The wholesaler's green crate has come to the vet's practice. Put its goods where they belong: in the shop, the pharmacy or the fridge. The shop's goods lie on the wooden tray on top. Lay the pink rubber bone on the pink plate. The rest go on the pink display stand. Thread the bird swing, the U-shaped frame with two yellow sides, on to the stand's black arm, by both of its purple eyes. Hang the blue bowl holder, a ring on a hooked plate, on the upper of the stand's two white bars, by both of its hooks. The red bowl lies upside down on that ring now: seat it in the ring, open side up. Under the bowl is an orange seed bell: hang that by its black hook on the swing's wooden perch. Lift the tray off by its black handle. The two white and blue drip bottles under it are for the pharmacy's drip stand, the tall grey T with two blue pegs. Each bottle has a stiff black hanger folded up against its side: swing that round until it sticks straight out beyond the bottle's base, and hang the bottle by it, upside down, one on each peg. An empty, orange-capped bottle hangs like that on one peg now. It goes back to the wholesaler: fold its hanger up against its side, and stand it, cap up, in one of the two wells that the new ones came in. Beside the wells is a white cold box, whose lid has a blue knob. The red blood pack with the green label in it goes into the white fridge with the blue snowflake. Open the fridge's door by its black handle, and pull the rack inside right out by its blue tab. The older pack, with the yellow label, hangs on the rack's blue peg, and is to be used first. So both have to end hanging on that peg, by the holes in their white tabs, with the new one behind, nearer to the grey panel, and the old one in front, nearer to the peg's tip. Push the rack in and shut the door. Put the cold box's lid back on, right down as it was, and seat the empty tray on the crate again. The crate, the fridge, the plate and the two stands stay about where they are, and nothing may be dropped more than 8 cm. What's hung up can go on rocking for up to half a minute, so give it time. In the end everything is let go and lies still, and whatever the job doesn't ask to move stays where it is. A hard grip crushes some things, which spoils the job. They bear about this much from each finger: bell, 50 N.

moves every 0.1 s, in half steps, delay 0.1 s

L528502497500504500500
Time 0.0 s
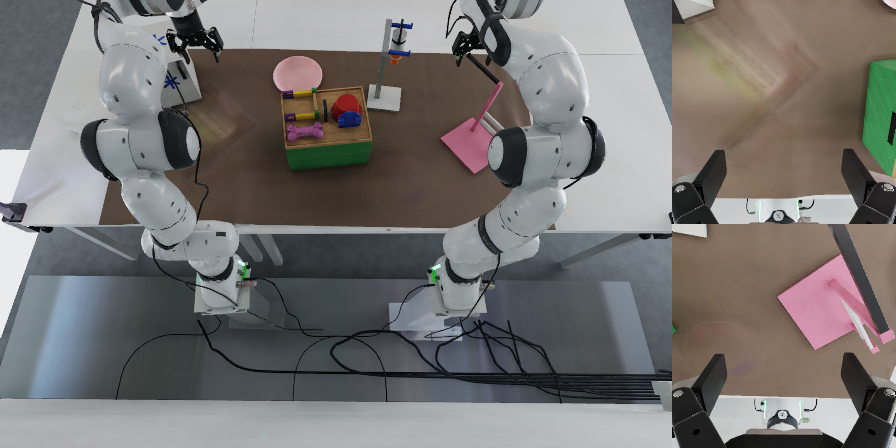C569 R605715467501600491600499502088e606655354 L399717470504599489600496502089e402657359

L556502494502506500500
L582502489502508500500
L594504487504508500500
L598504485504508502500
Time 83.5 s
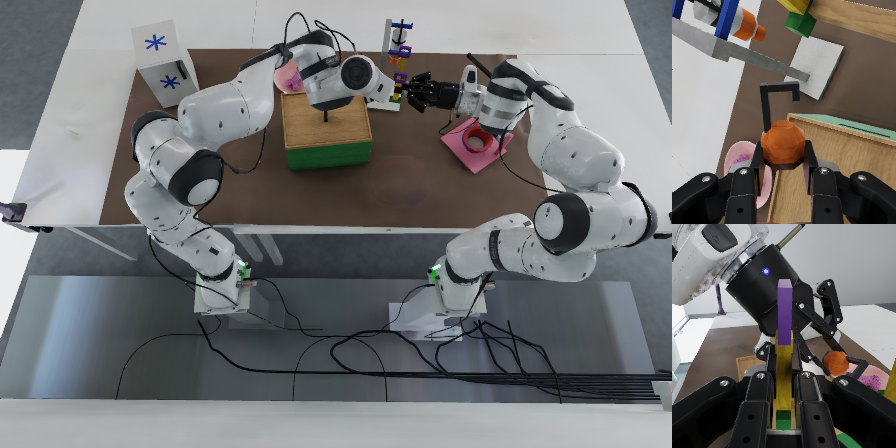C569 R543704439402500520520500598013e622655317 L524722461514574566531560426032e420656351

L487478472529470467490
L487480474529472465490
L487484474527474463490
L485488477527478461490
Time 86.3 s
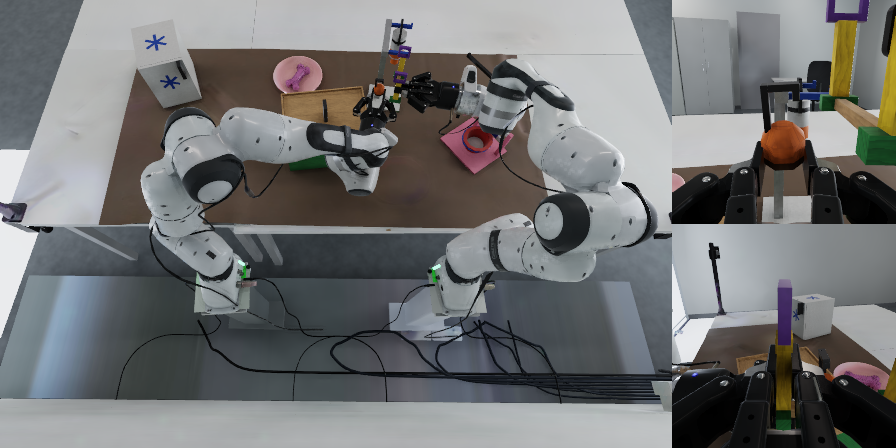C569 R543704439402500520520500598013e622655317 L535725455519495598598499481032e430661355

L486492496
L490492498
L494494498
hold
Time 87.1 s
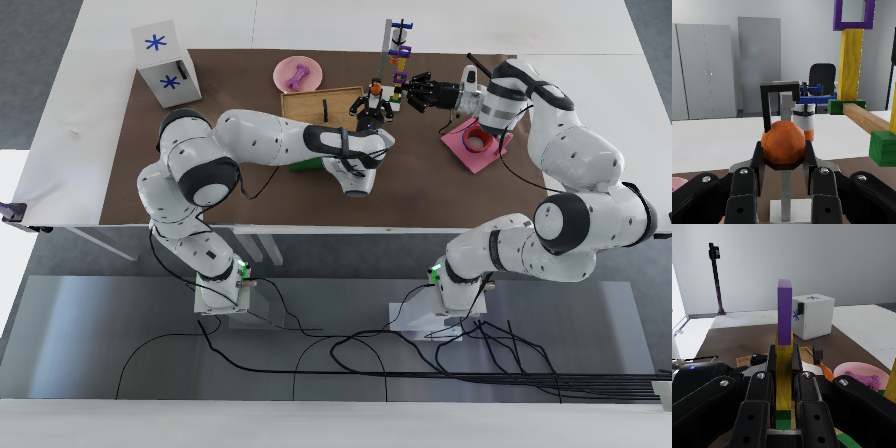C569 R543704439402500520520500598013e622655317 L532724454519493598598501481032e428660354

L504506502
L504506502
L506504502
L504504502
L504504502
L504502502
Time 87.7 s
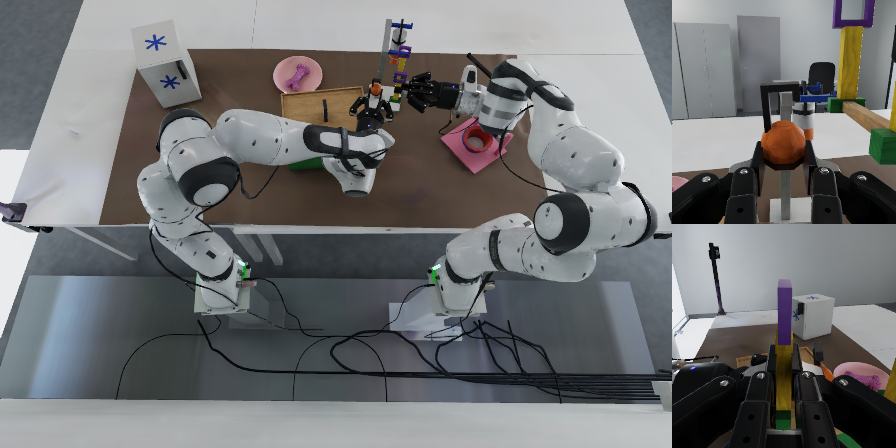C569 R543704439402500520520500598013e622655317 L533724454519494598598501481032e428660354

L504502502
L504502502
L504502502
L516500499496500498490
L528500497
L534500495494498498490
L530502495
L526506495494496498490
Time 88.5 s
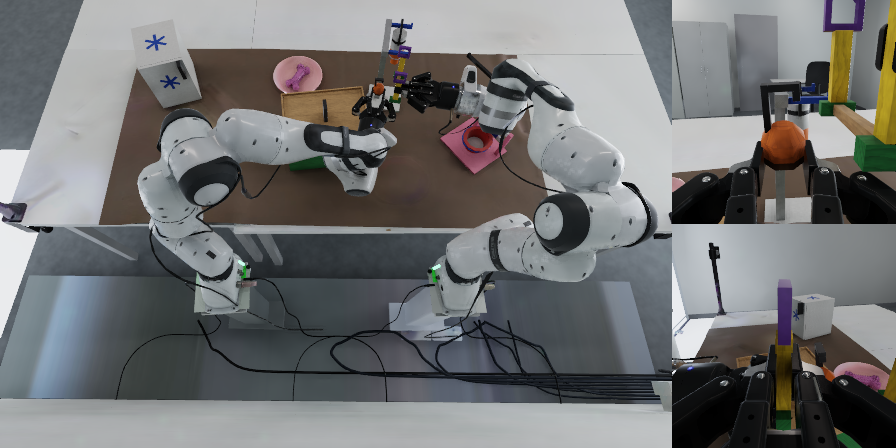C569 R543704439402500520520500598013e622655317 L535723454521495598598500479032e429660354

L524508495494496498490
L524508495494494498490
L524508493494494498490
L524508493494494498490
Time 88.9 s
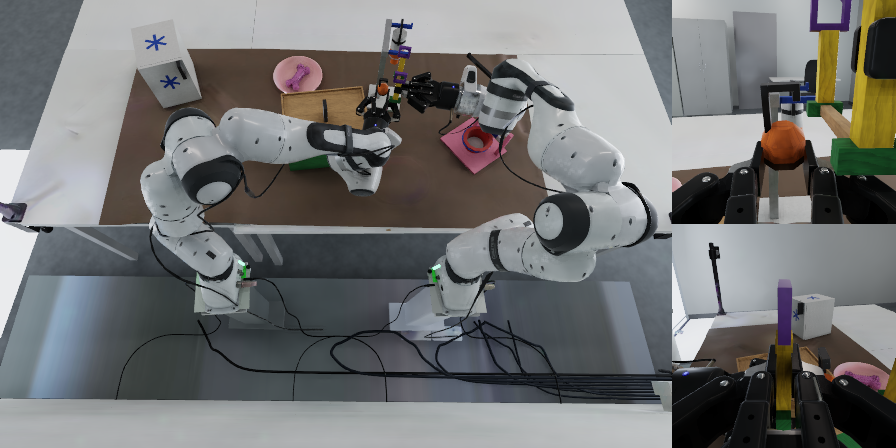C569 R543704439402500520520500598013e622655317 L538723453521496598598500479032e430661355

L520506493494494498490
L514506496496494498490
L508506496496494498490
L504506496496494498490
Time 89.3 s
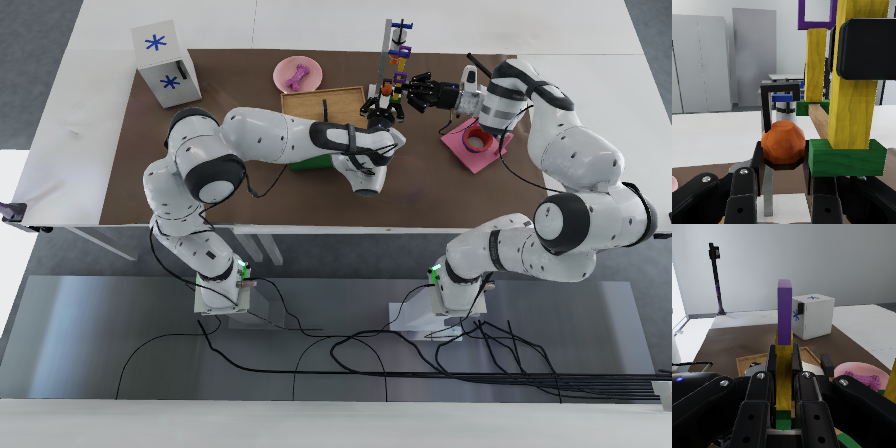C569 R543704439402500520520500598013e622655317 L541723453521497598598499479032e431661356

L502506496498494498490
L502504496
L502504496
L502502496
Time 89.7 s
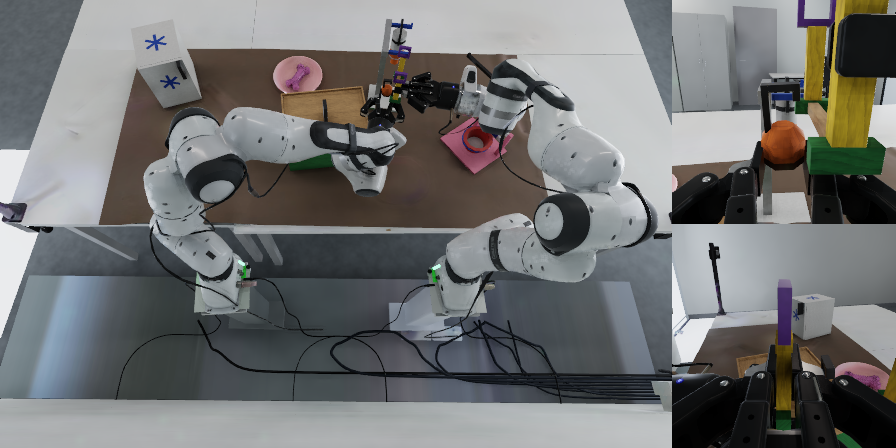C569 R543704439402500520520500598013e622655317 L541724453520498598598499480032e432662356

hold
hold
hold
hold
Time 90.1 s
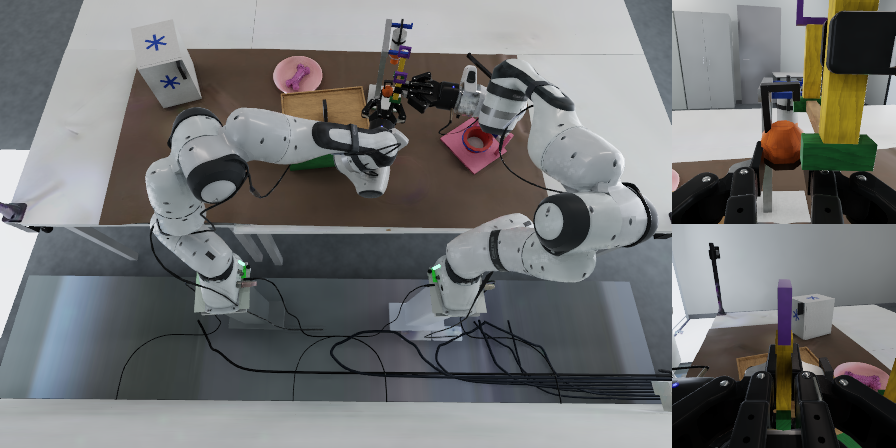C569 R543704439402500520520500598013e622655317 L542724452518498598598498482032e433662357

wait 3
L510500500500502502490
L520500497502502504490
L530500495
L536502495
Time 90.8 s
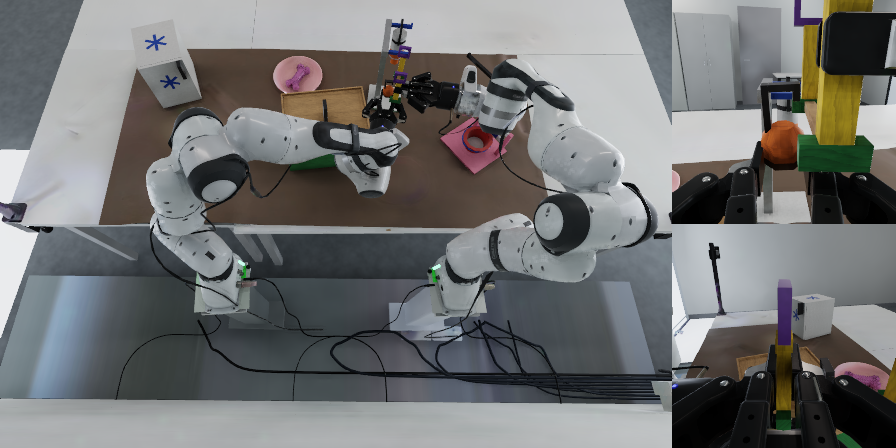C569 R543704439402500520520500598013e622655317 L542724452518498598598499482032e433662357

L538502495
L536504497
L532500497
L526498495
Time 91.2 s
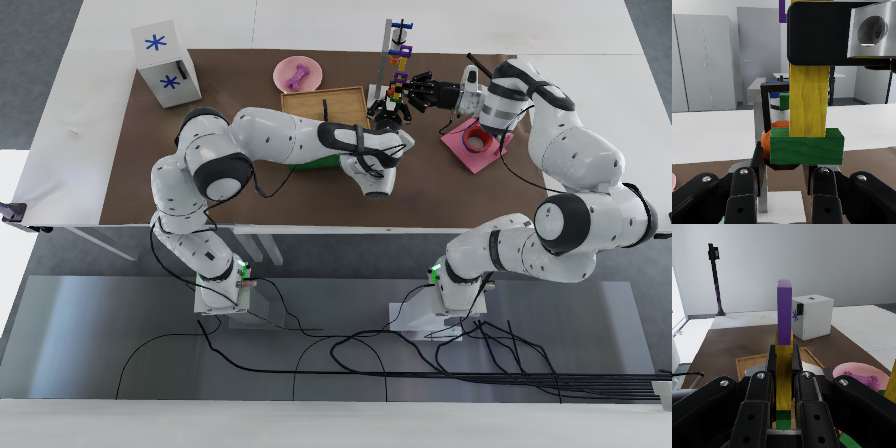C569 R544704439402500520520500598013e622655317 L547725451518498598598500482032e435664359

L516496497
L508496500
L504496500
L504502500
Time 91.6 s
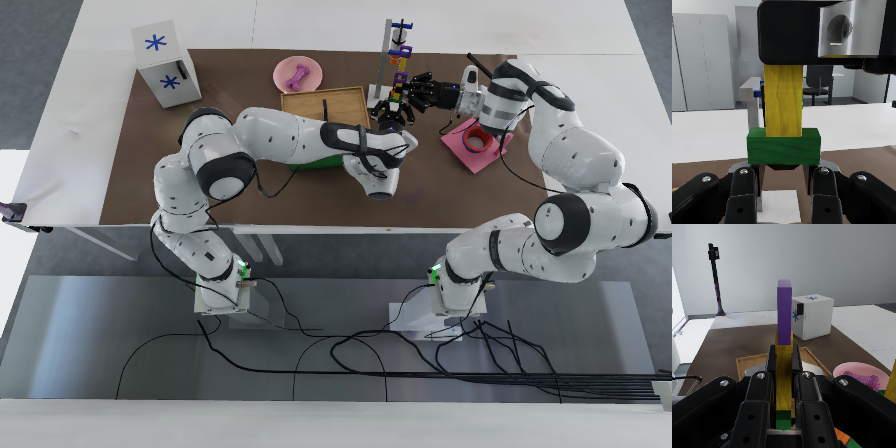C569 R543704439402500520520500598013e622655317 L548725451518498598598500482032e437665359

L502508500
L502510500
L502516500
L500518502
L500518502
L500512500
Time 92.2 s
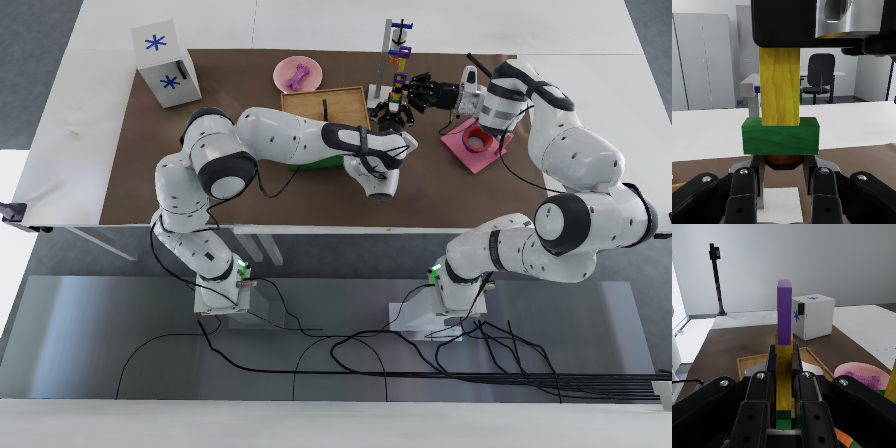C569 R543704438402500520520500598013e622655317 L548727451518498598598501482032e437665360

L502506500
L502502500504504498490
L502498498504504496490
L502498498504504496490
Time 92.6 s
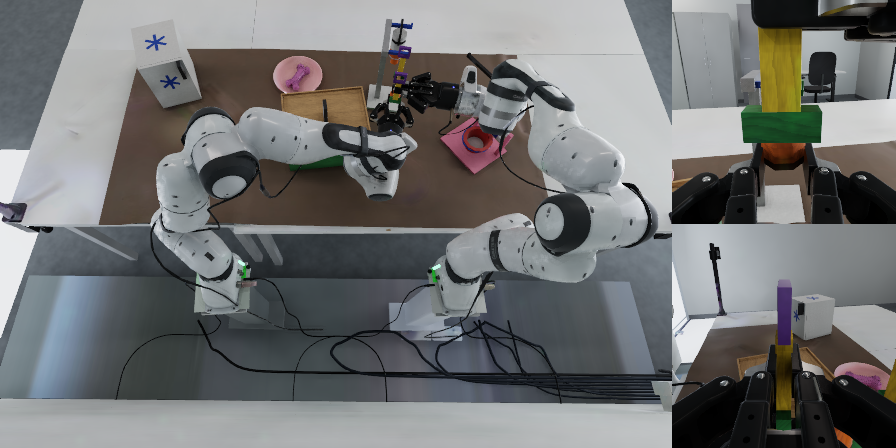C569 R543704438402500520520500598013e622655317 L548728451517499598598501483032e438666360

L504498498504504496490
L504500498504504496490
L502502500
L498502500
L496502500
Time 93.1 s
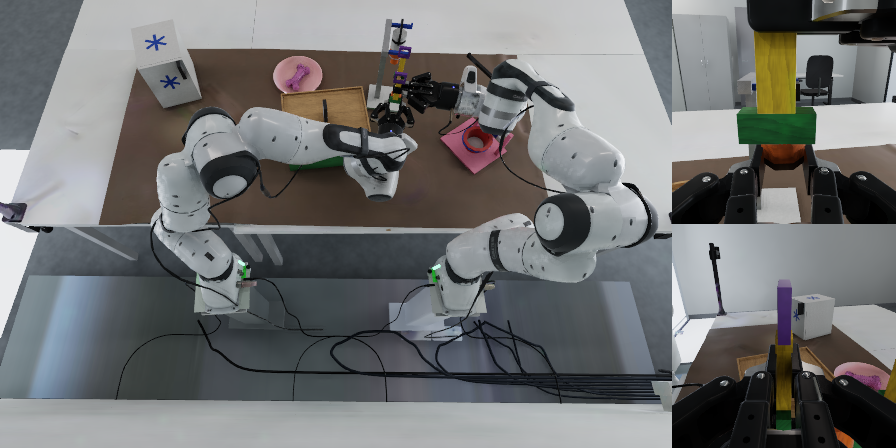C569 R543704439402500520520500598013e622655317 L549728451519497598598500481032e438666361

L496500500
L496500498
L496498498
L496498498
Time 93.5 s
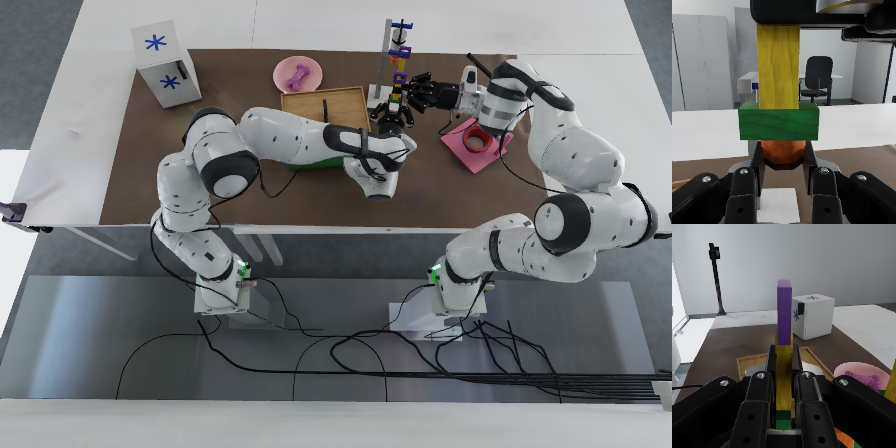C569 R543704439402500520520500598013e622655317 L548728451519497598598500481032e438666361

L498496498
L498496498
L498496498
L498496498
L498496498
L498496498
L498496498
L498496498
L498496498
L496498500
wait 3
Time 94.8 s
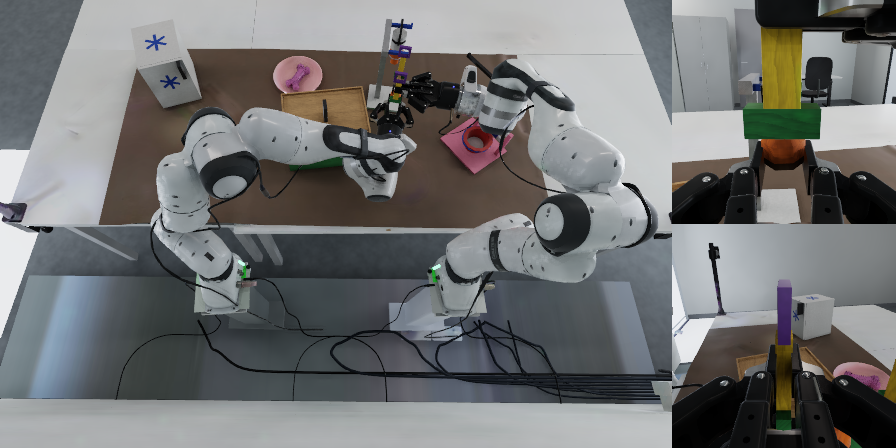C569 R543704439402500520520500598013e622655317 L548728451519496598598500481032e438666360

hold
hold
hold
L502502500498500500526
L502502500498500500526
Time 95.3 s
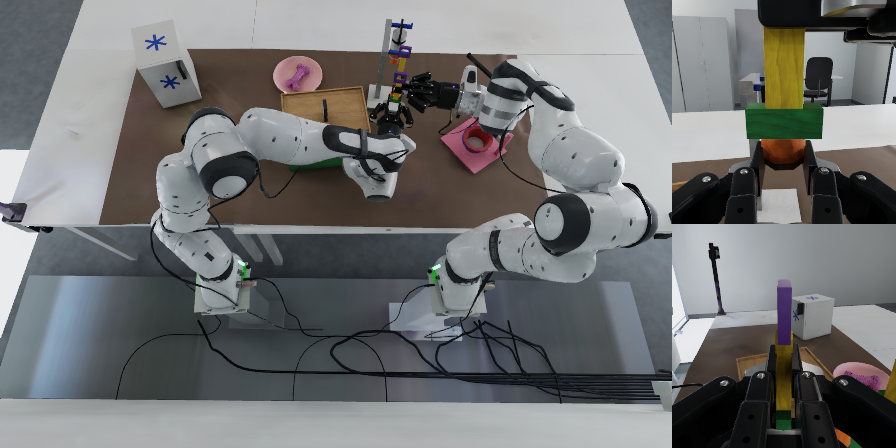C569 R543704439402500520520500598013e622655317 L548728451519496598598500481032e438666360

L502502500498500500526
L502502500498500500517
hold
hold
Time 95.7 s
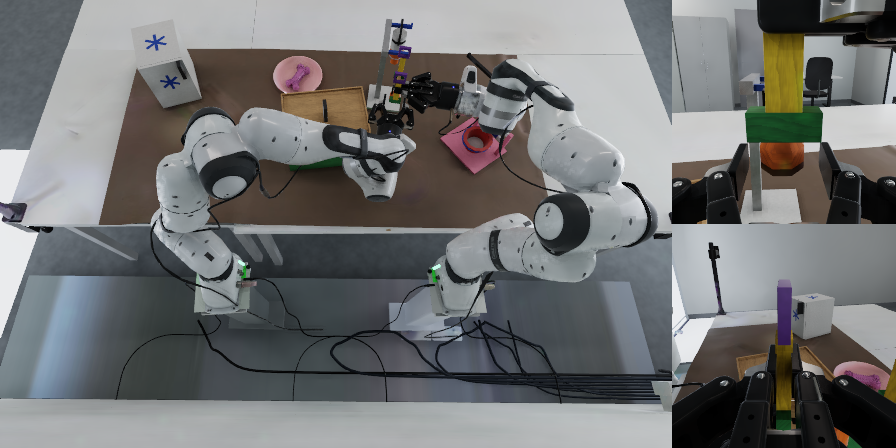C569 R543705439402501520520500598013e622655317 L548728451519496598598500481058e438666360

hold
hold
hold
hold
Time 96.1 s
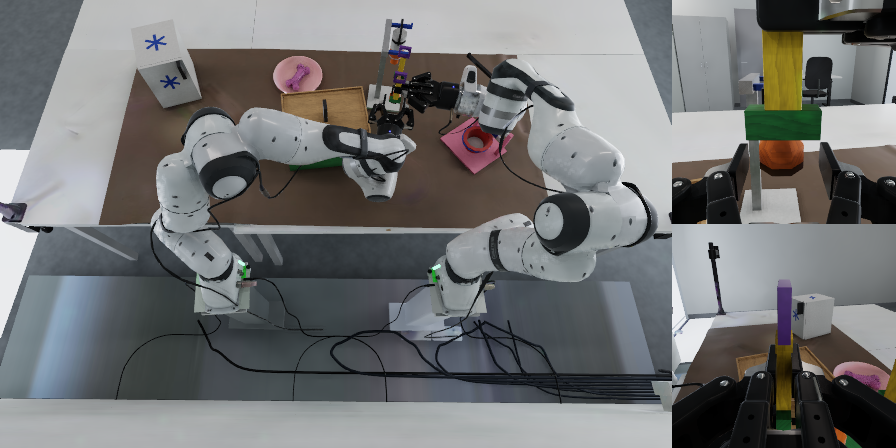C569 R543704439402500520520500598013e622655317 L548728451519496598598500481058e438666360

hold
hold
L495518484
L493536464
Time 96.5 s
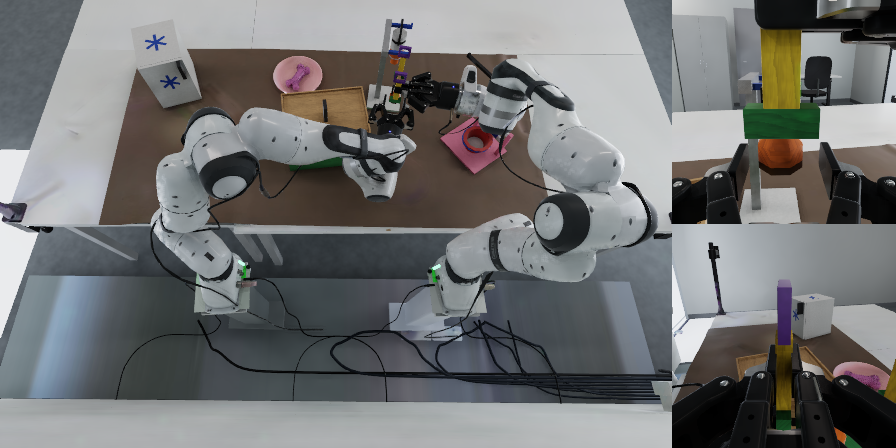C569 R543704439402500520520500598013e622655317 L548728451519497598598500481058e438666360

L474544449
L456544440
L430524442
L410502449
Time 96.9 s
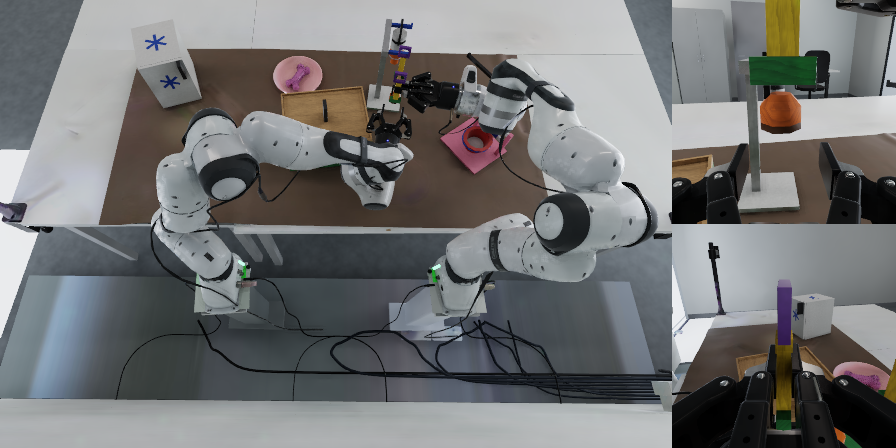C569 R543704439402500520520500598013e622655317 L546735445520499598598500480058e437665359

L396482456
L389472460
R502498498502500496490 L385470464498498502500
R502500498502500492490 L385476468492500502500
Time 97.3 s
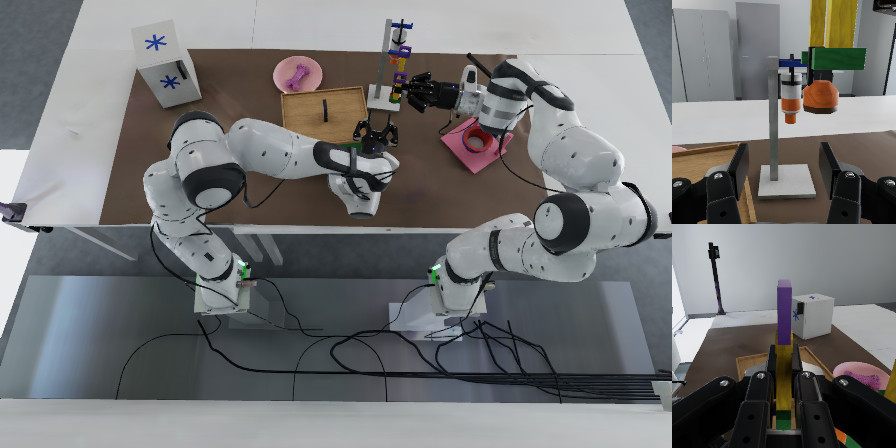C569 R543704439402501520520500598013e622655317 L534735440519499598598500481058e431660352

R504498498499502482490 L387476476484500505500
R504496500497502474490 L385474482480500505500
R508492502493504466490 L386474490474500507500
R510484500493504462490 L386472494470500509500
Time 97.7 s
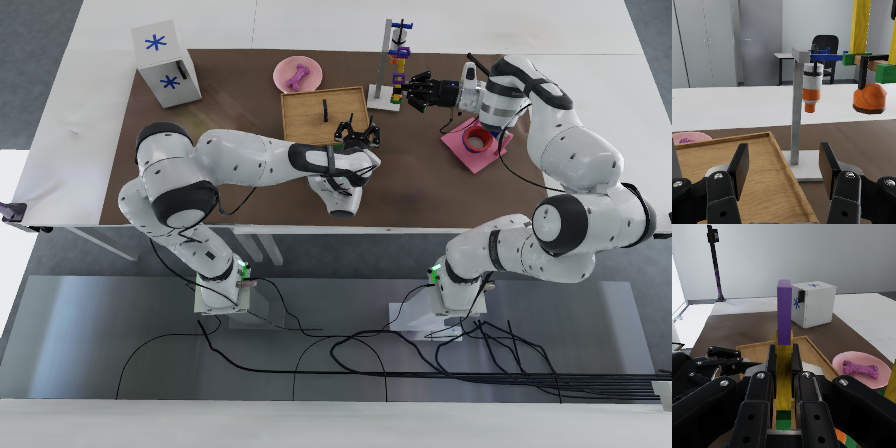C569 R543706439403513519519499598013e620655315 L518733437519511597598498481058e417654337

R514482502490506456490 L388472496468500511500
R516482503490508452490 L390472498466500513500
R520484509490510452490 L390476498464502513500
R520486513490512452490 L392478500464502513500
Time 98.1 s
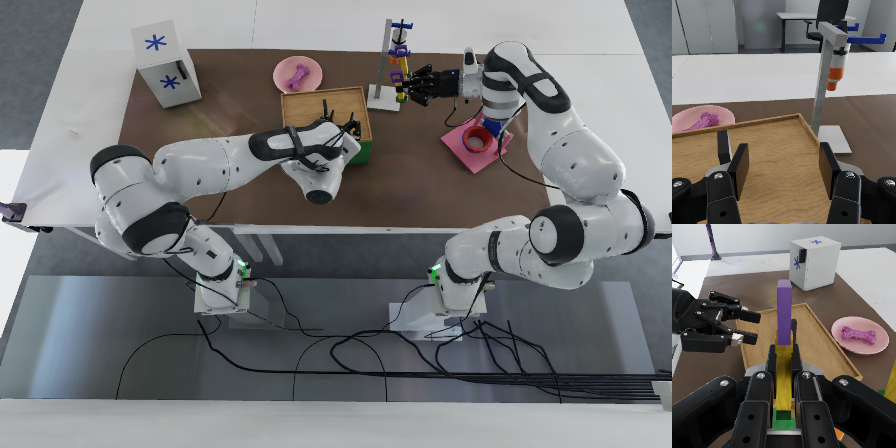C569 R545705440409538519520500598013e618655312 L503729437519532593598497481058e404653324

R525490519490514452490 L392480502464502513500
R527492523490516452490 L392484502465502515500
R529492529490518452490 L394488500465502515500
R529494535488520454490 L394490500465502515500
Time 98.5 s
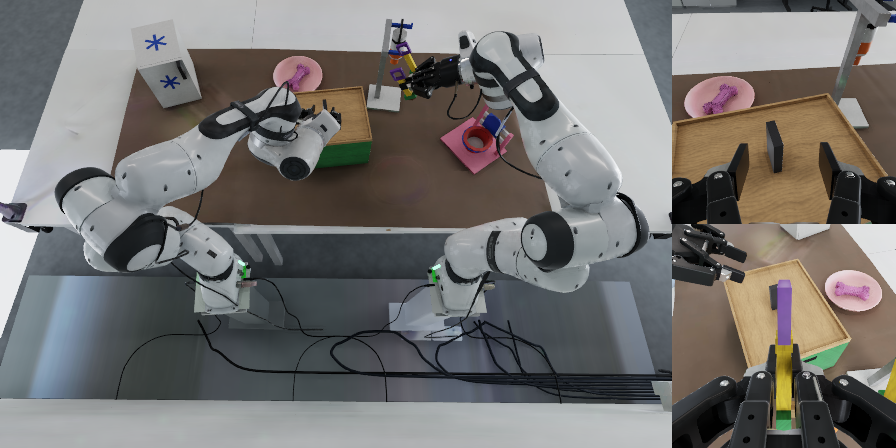C569 R549705442424562521526500597013e614655310 L488726439517552584598496482058e393655316

R532494545486524456490 L398494496465504515500
R532498553486524456490 L402496489463506515500
R534500561485528461490 L399500488461506517500
R534500567483530463490 L399500486461504517500
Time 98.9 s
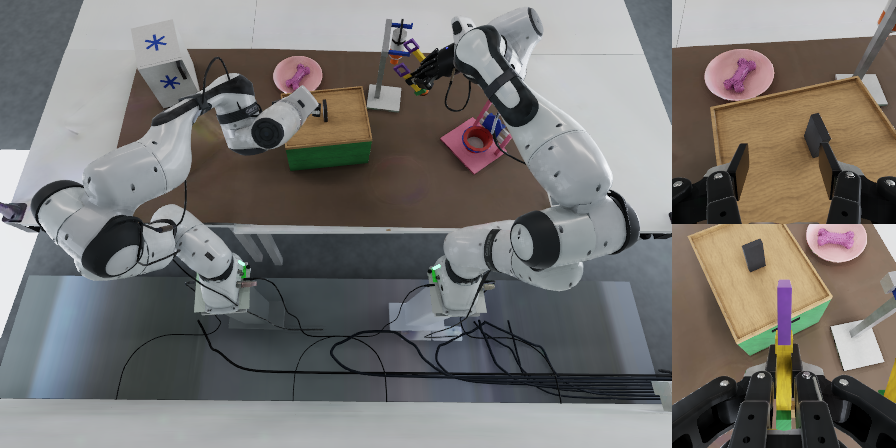C569 R554705446442578524537499593013e609655312 L475723440516566574598495482058e383657314

R535500571481534467490 L399500486459504517500
R535500575481536471490 L401494487459504517500
R533500579481538475490 L404488491459506517500
R533500581481540479490 L408484495457506518500
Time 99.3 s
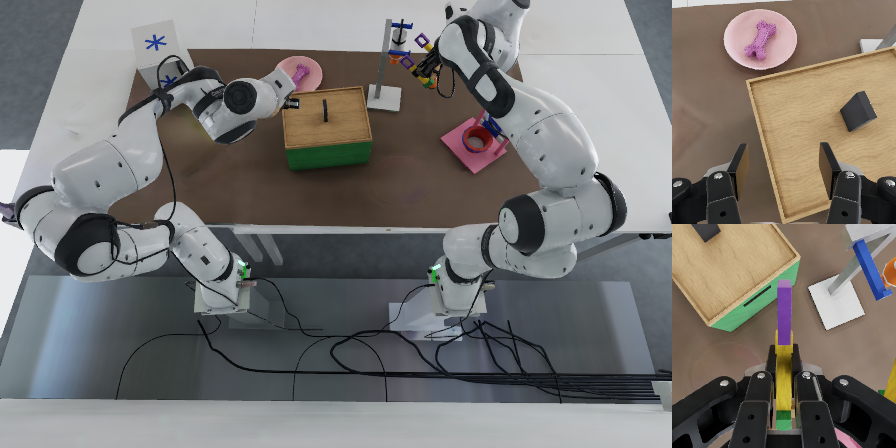C569 R561707456465590525555499583013e604653322 L458722440513582556599496484058e372661315

R531500583483544483490 L408484497457508518500
R529500585483546485490 L410482497457508518500
R525502585486548489490 L410482497457508518500
R523502585488548490490 L412482499455506516500
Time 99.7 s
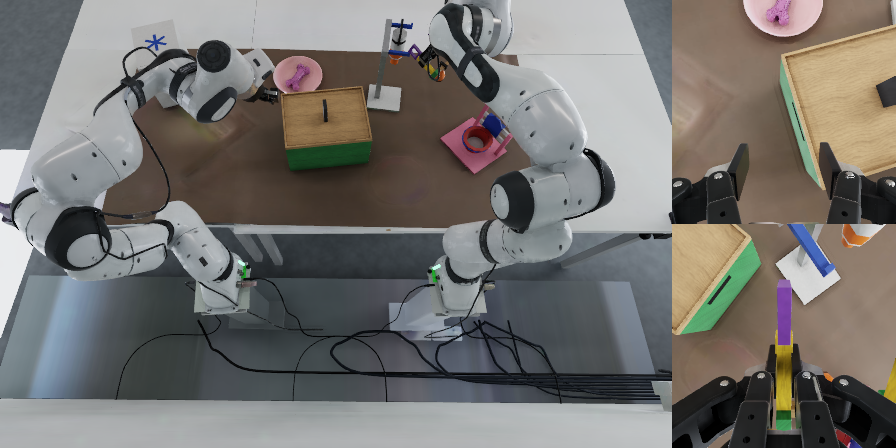C569 R567708466479595523572499569013e602652332 L445720440510591540599497483058e368662316

R521504585490548492490 L442486500466506513500
R519504583490550494490 L472492505478506513500
R517504581492550496490 L498500506488506512500
R515504582494550498490 L508504502492506512500
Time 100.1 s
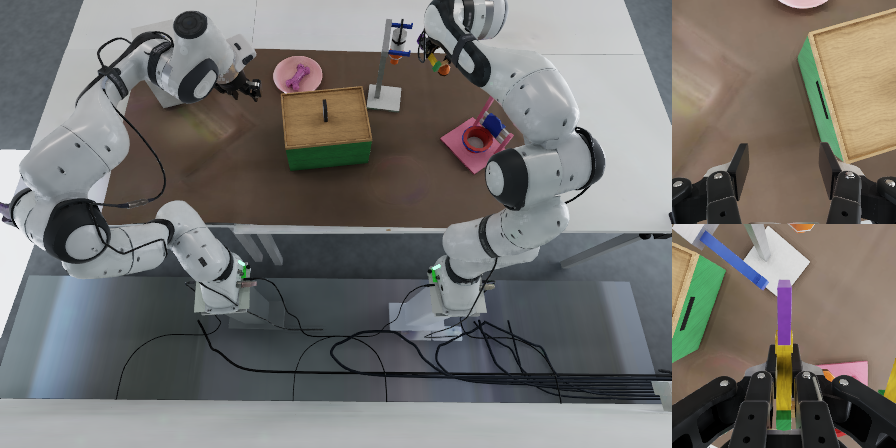C569 R572710477490597522588499547013e602654345 L435718440509596527598496483058e367662318

R513506580496550500490 L506504502492506510500
R513508578496550500490 L502502502492504510500
R511510576498550500490 L502498502494504508500
R509510574500550502490 L500498504496502506500
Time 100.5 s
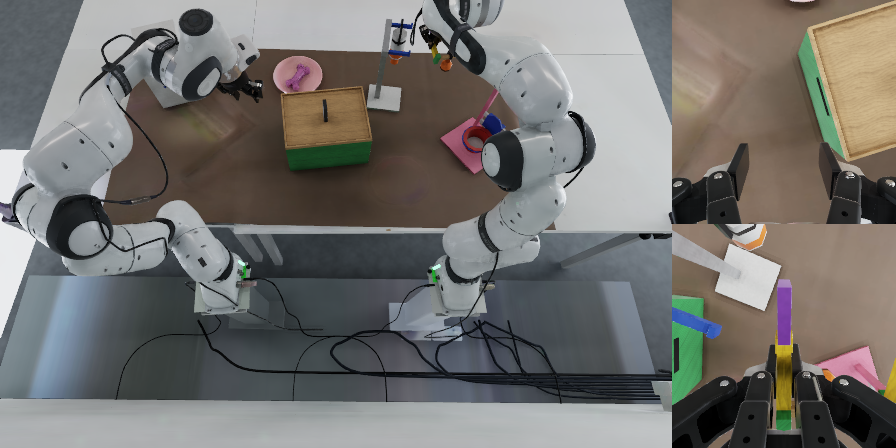C569 R577713488497598521598499520013e603656356 L435718440507597525598498482058e368661320

R505512572500550502490
R504512568502550500490
R502512564502550500490
R500514562504550500490 L498500496
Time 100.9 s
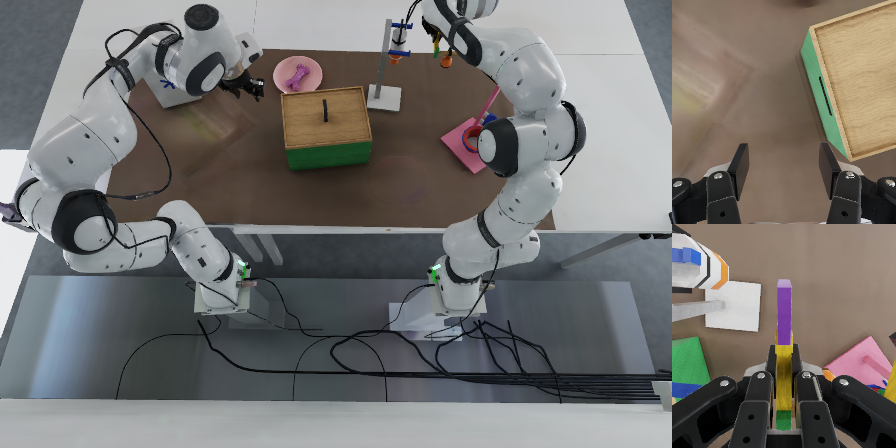C569 R582716498503598521599499488013e603661367 L436718440504597523598500481058e370660322

R498516560504550500490 L498500496
R498516558504550498490 L498500496
R498516556506550498490 L498500496
R498516554506550496490 L498500496
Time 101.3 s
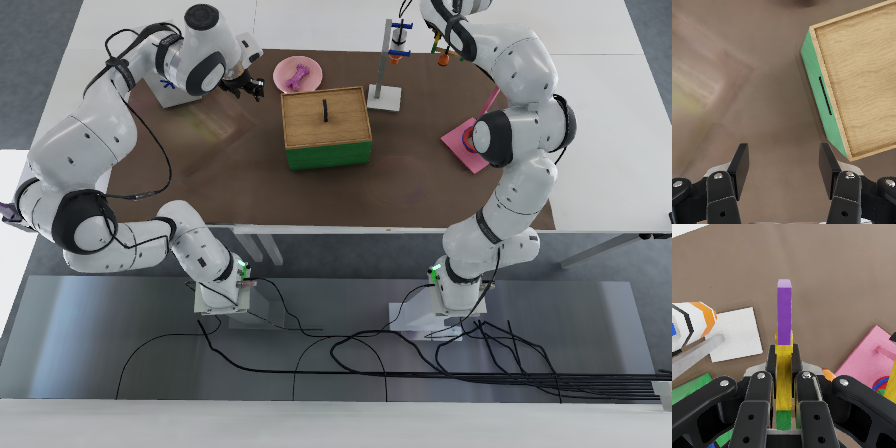C569 R585720505509598520592500460013e603665375 L436718440504597523598500481058e370660322

R496518550506548496490 L498500496
R494516546506546496490 L498500496
R487510536506532496490 L498500496
R485508533506528496490 L498500496
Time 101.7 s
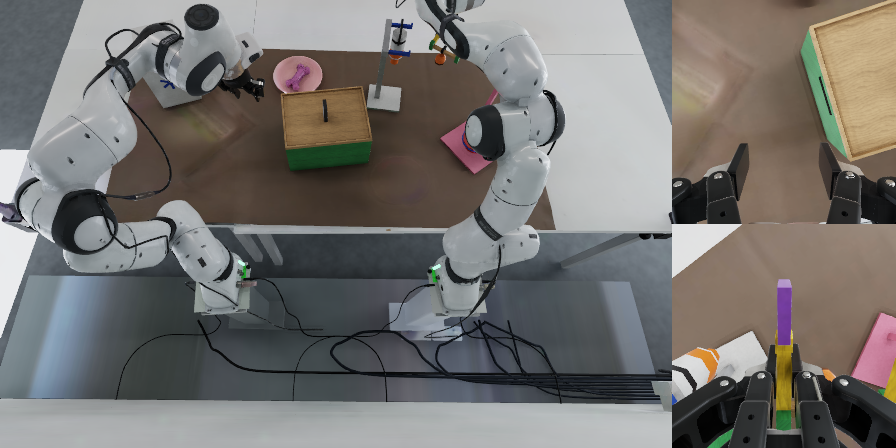C569 R588723510515597519580499440013e602669380 L436718440504597523598500481058e370660322

R485506527506526494490 L498500496
R485504525506524494490 L498500496
R483502521504516496490 L500500496
R481502519504514496490 L500502496
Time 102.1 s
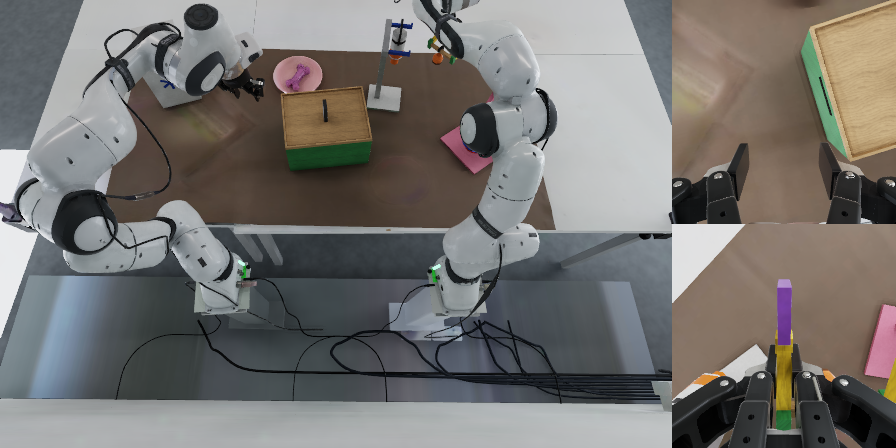C569 R589725513519597517570499429013e600672385 L436718440504597524598500481058e370660322

R483504521504518494490 L500502496
R483502519504516494490 L500504496
R479502519504514494490
R479502519504512494490
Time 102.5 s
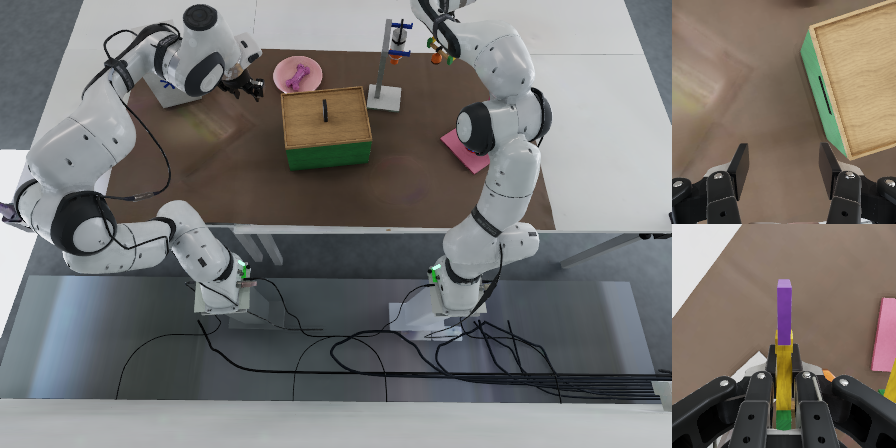C569 R590727515522596515561499421013e599675387 L436718440505597524598500481058e370660321

R479500515504506496490
R476498513504502496490
R476494509
R476492507
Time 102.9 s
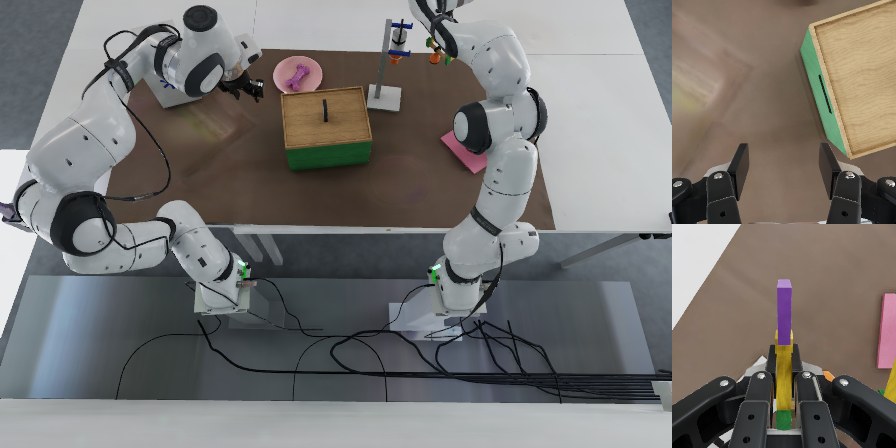C569 R590727516523596515558499419013e598677389 L436718440505597523598500481058e370660321

R476492507504496496490
R476494505504496496490
R478496505
R484498505
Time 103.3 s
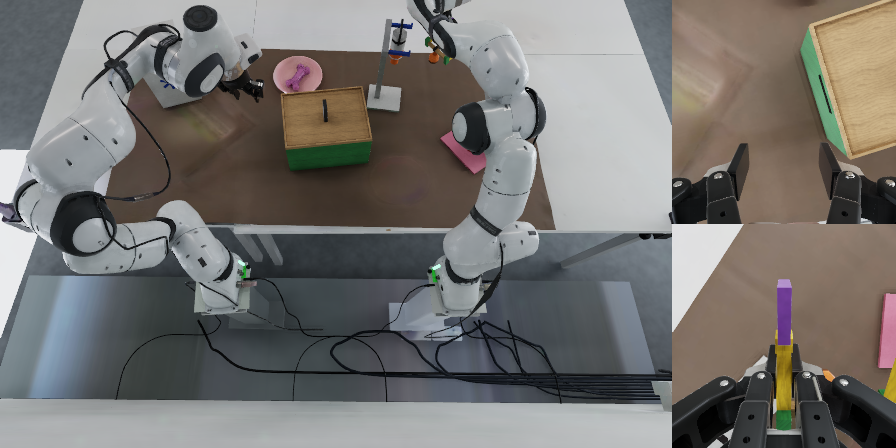C569 R589727516524596516558499419013e598677389 L436718440505597523598500481058e370660321

R494498506
R502500506
R506500506
R504502504
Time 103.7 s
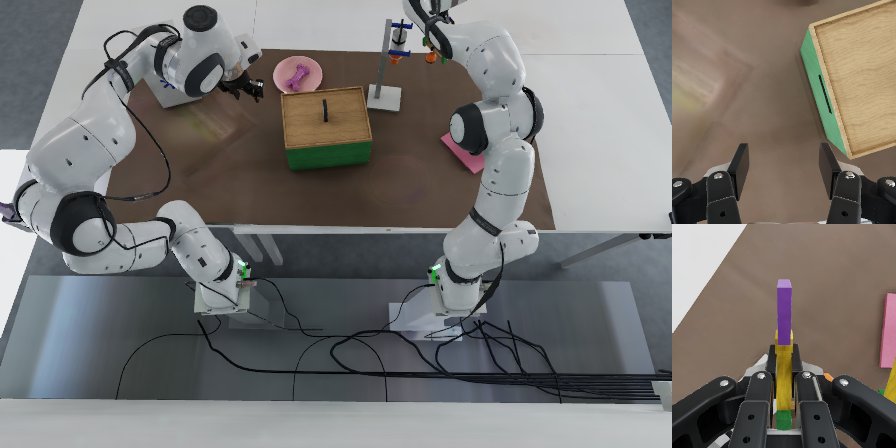C569 R587726516525595517559499419013e596677389 L436718440505597523598500481058e370660321

hold
hold
hold
hold
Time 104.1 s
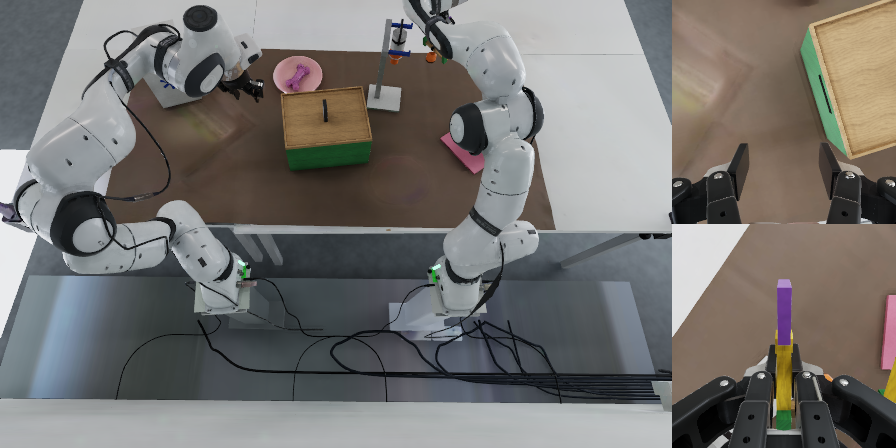C569 R587726517525595517559499419013e596677389 L436718440505597523598500481058e370660321

hold
hold
hold
hold
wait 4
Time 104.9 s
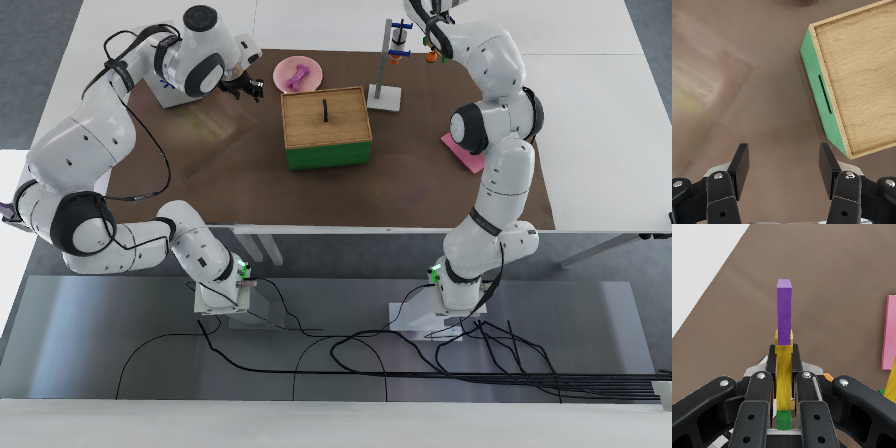C569 R587726517524595517559499419013e597677389 L436718440505597523598500481058e370660321

hold
hold
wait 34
R500514496
R500524494498502500490
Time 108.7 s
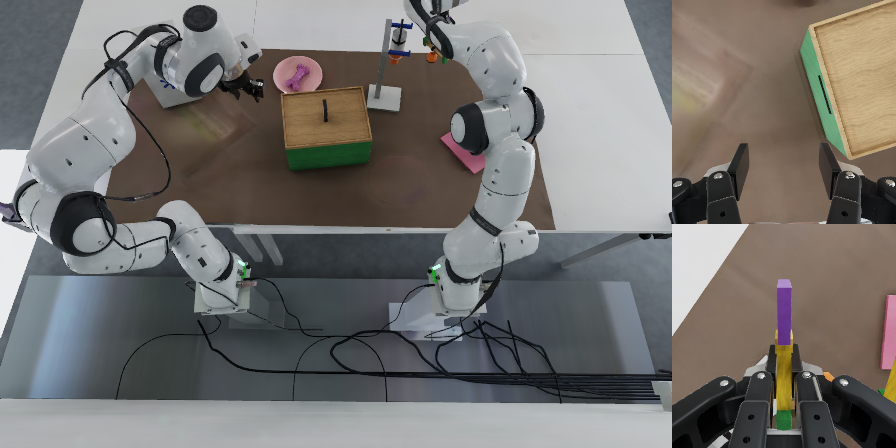C569 R587727517524595517559499419013e597677389 L436718440505597524598500481058e370660321

R502532490
R502530488
R504524486
R503516484
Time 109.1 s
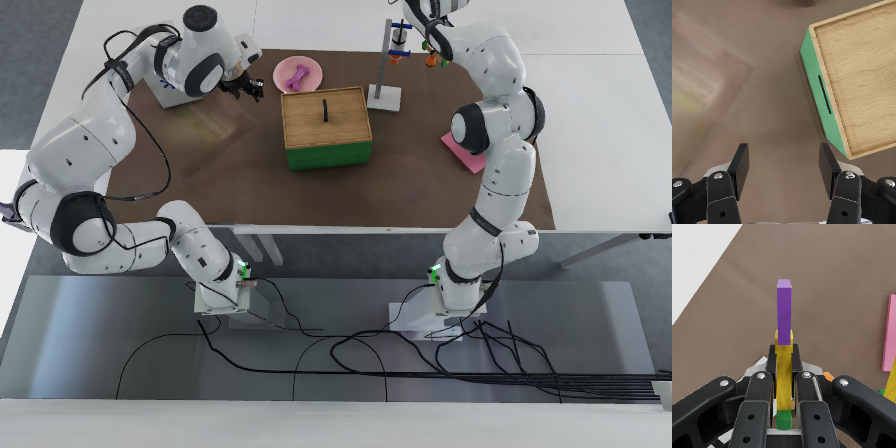C569 R588731516524596516560498420013e597677388 L436718440505597524598500481058e370660321

R505512482
R505510480500506500490
R505512480500506500490
R505510484502506500490
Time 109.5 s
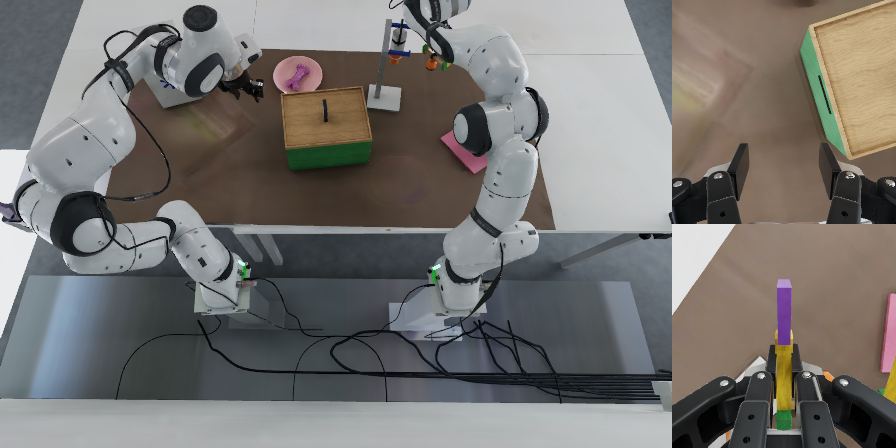C569 R588733514525596516560498420013e598675387 L436718440505597524598500481058e370660321

R504506490502506500490
R504502492502506500490
R502500494
hold
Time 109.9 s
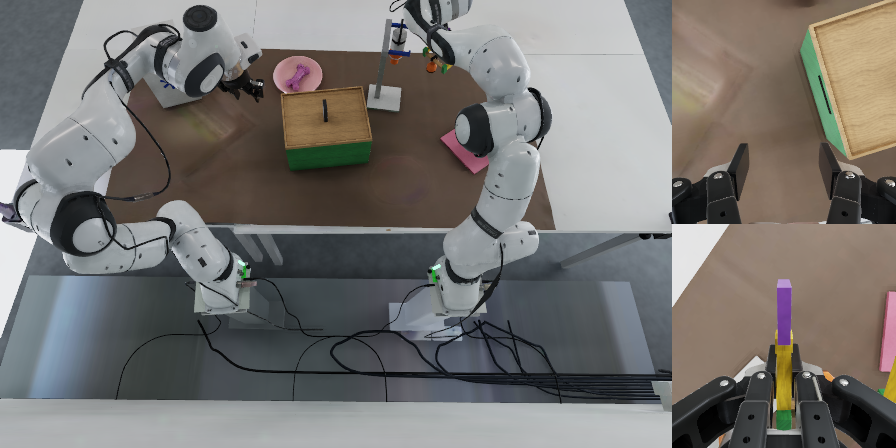C569 R589734513525596516560498420013e598673385 L436718440505597524598500481058e370660321

hold
hold
hold
hold
